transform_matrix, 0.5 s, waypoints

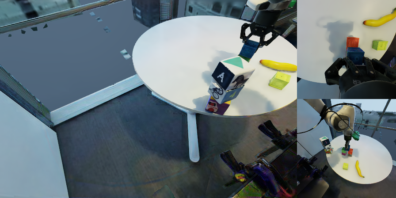R 559 -265 145, 0 -1 -100, -95 -32 1, 49. Camera 275 413 539, 56 -27 -78, -50 -86 -6
matrix: 0.316 -0.949 -0.004 0.559 -0.949 -0.316 -0.006 -0.265 0.004 0.006 -1.000 0.145; gripper: 0.049

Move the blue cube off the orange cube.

matrix: 0.315 -0.949 -0.001 0.551 -0.949 -0.315 -0.006 -0.229 0.005 0.003 -1.000 0.151; gripper: 0.008
